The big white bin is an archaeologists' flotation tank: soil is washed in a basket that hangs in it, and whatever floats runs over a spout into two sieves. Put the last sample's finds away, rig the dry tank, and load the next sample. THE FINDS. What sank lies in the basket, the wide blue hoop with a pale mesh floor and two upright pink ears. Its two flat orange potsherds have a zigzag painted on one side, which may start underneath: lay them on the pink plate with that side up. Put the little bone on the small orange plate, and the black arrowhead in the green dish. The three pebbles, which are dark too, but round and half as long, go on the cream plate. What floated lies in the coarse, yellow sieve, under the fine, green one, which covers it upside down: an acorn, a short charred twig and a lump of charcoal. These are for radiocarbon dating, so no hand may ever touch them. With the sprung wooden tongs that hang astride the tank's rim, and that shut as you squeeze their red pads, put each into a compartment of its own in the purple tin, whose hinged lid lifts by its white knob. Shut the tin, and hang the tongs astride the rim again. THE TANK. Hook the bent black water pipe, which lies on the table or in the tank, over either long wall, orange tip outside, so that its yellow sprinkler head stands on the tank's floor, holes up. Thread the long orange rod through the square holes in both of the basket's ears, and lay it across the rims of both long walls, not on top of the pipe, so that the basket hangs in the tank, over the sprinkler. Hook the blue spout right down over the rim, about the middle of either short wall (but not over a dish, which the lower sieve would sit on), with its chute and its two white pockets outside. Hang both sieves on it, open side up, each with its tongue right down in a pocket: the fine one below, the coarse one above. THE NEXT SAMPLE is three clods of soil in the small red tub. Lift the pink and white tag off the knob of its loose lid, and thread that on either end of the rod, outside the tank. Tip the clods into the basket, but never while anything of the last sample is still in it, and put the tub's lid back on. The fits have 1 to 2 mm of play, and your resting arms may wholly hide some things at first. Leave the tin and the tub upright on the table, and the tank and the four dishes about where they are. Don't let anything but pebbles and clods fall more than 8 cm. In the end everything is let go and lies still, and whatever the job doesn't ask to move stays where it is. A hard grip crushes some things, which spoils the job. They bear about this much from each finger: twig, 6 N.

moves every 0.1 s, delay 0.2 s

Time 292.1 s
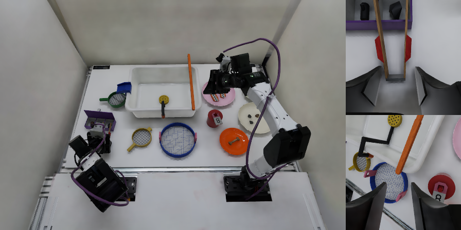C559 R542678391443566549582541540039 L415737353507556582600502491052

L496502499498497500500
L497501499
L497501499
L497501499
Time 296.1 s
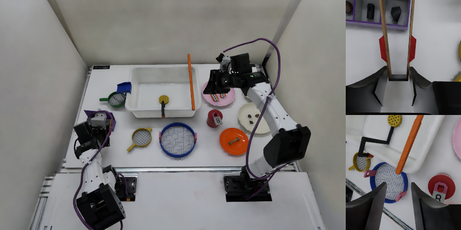C559 R542678391443566549582541540039 L419724352497571571600503502032

L500502499
L500502499
L500502499
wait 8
L499500496496495496500
L498498493493490491500
L497495491490486486500
L497492489488482484500
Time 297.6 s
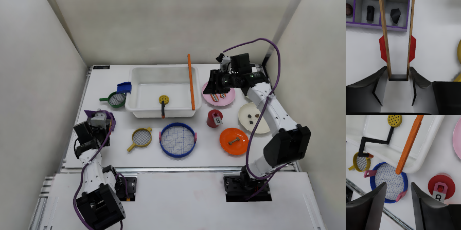C559 R542678391443566549582541540039 L419724352497570571600502502032

L498489488487481482500
L503488486486481482500
L505485486484480481500
L508481486484479481500
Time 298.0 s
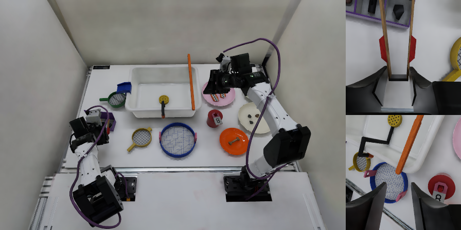C559 R542678391443566549582541540039 L418722352499577564598489515032

L510478487483479482500
L512478487482479482500
L516475489481479482500
L519472490480479482500
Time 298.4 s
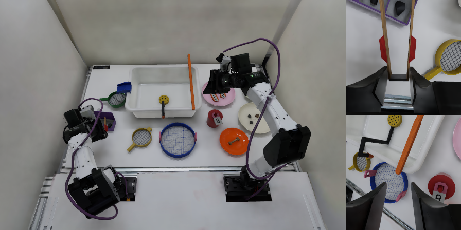C559 R542678391443566549582541540039 L419714352501583556592477532032

L525467493480478482500
L529463496479477482500
L535461499478476482500
L538460502477475482500
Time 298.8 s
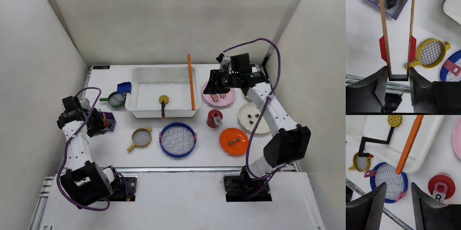C559 R542678391443566549582541540039 L424704354507588546581468549032

L540465503477474482500
L540469504477474483500
L538476504477474483500
L537480505477475484500
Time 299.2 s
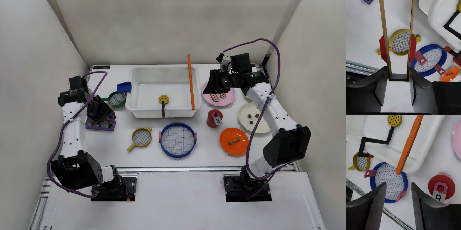C559 R542678391443566549582541540039 L435690361515592536566464565032

L526487500481480488500
L525490501481481487500
L526490503481481487500
L530490509479480485500
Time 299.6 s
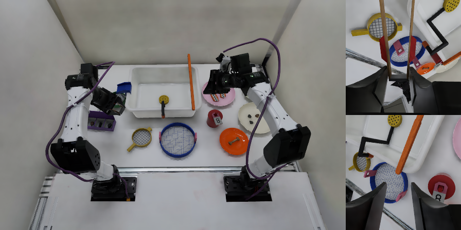C559 R542678391443566549582541540039 L445684367522594526549466581032

L533491513478479484500
L531493512477479484500
L529494511477479485500
L526495509478479486500
